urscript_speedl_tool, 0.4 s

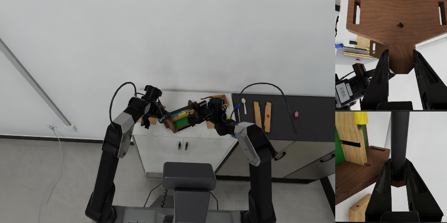R 139 809 587, -52 41 75, -17 -91 38, 16. L 4 815 529, 57 78 27, -45 1 89, 29. Camera 927, 0 83 56, 100 0 0

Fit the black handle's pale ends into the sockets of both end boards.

speedl(in_tool([0.000, 0.000, 0.000, 0.00, 0.00, 0.00]), a=5) # right
rq_move(255) # right
speedl(in_tool([-0.002, -0.001, -0.006, 0.00, 0.00, 0.01]), a=5) # left
rq_move(156) # left
